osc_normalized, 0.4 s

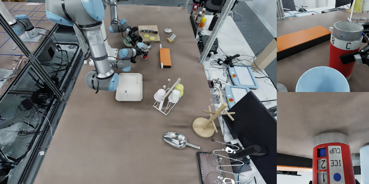R 414 15 83, 61 67 -43, -74 68 0, 68. L 366 115 67, 64 -56 -52, -65 -76 0, 74. Camera 413 -1138 1000, -3 58 -81, 100 6 0

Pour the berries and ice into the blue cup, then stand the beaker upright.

[0.010, -0.007, 0.000, -0.001, 0.001, -0.012, 0.36, 0.000, 0.000, 0.000, 0.000, 0.000, 0.000, 0.20]
